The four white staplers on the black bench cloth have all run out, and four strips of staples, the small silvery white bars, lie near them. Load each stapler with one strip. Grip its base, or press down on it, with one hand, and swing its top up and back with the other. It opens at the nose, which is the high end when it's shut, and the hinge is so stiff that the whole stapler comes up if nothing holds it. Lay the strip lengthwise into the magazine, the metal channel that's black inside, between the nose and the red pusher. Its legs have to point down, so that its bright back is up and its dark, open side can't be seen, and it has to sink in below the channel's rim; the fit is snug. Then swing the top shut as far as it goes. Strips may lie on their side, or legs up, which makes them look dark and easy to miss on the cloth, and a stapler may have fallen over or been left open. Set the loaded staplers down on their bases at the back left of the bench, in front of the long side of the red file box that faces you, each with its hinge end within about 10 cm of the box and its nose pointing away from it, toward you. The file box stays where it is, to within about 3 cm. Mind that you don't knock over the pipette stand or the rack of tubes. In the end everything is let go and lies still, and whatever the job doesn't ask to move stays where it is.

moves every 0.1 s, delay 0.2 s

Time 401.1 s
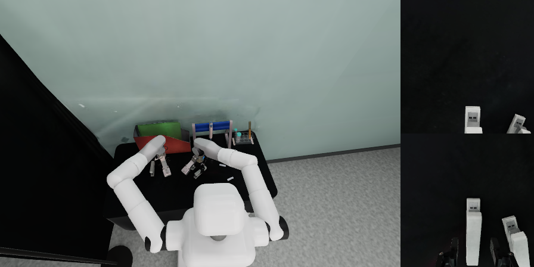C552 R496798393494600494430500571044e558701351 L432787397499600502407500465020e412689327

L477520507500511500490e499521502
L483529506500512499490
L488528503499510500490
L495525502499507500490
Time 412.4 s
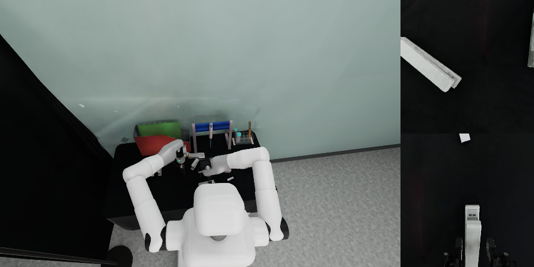C552 R516800372509600501514500401033e570687351 L466797393500600501514501401044e423697336

R500490501
R500492501
R500496501
R501498500
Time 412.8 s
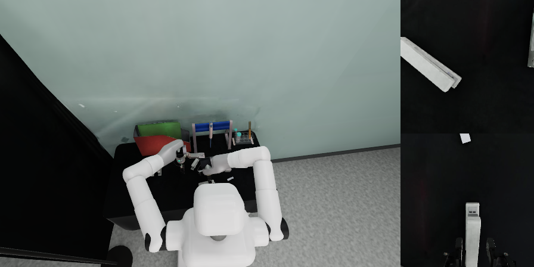C552 R516797373509600501514500401033e570685351 L466797393500600501514501401044e423697336

hold
hold
R500498501
hold
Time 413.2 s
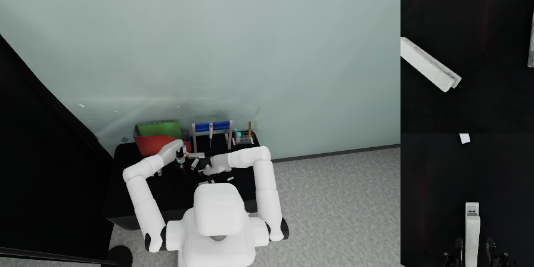C552 R516797372509600501514500401033e571685351 L466797393500600501514501401044e423697336

hold
hold
hold
R504500499507498502467
R509500497514496504467
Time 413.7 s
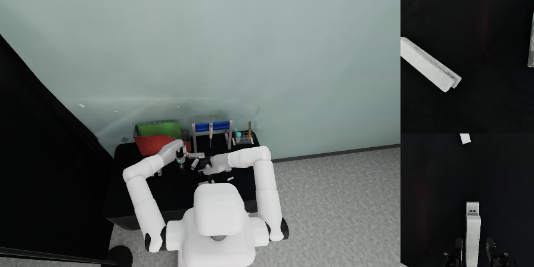C552 R516796373509600501513500401033e573685351 L466797393500600501514501401044e423697336

R512502489515495505478 L510500494
R512505487516495506500e530504496 L520500488
R510505487514496505500e521502496 L530500482
R512505490512496503500 L532500480
